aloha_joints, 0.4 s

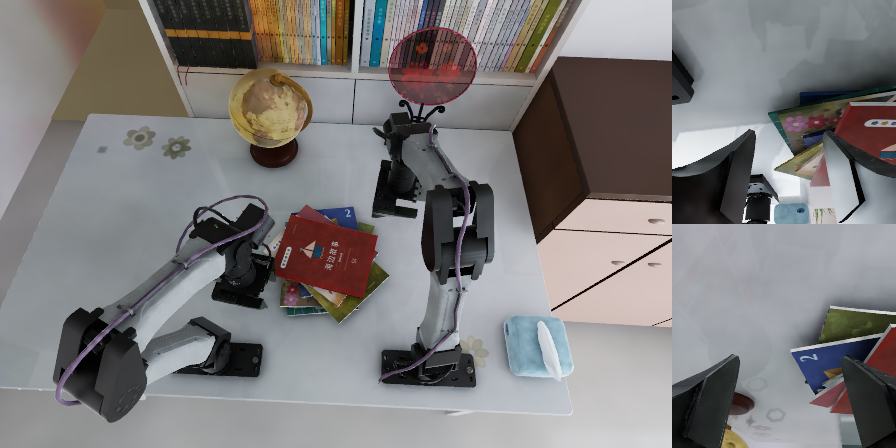R joints 11 113 90 -65 1 111, 383 -124 86, 4 -1 -100, -99 17 -4, 87. L joints -26 63 41 -67 -1 -106, 133 129 82, 2 0 -100, 99 -17 2, 58. Camera -145 -27 917, 48 1 -88, 4 -100 1
[-0.446, 1.095, 0.717, -1.177, -0.010, -1.852, 0.66, 0.192, 1.976, 1.577, -1.130, 0.016, 1.931, 1.00]

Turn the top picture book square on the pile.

[-0.454, 1.087, 0.712, -1.206, -0.004, -1.869, 0.65, 0.198, 1.988, 1.570, -1.159, 0.001, 1.945, 1.00]
